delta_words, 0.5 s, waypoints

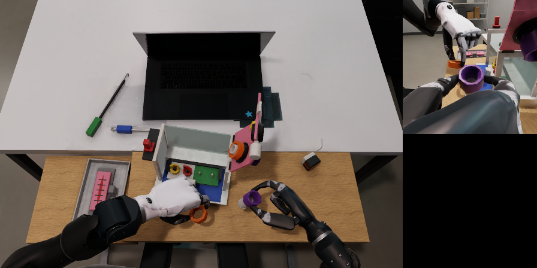R 120 747 225, -97 19 12, 13 2 99, 33, tips 10 90 163, 11 145 178, -5 101 117, -19 108 113, -38 117 110. L -13 789 206, 34 93 -13, 85 -25 46, 40, tips 10 98 159, 11 161 162, 26 112 111, 34 109 111, 57 108 108. Camera 880, 0 88 47, 100 0 0

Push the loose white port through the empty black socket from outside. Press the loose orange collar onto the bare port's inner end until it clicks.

R right 56 up 82 away 29 tipnear 1 cw 8 tipleft 32 close 33i500500500r500500500 L right 52 up 87 away 21 tipnear 14 ccw 2 tipright 31 close 40t500500500
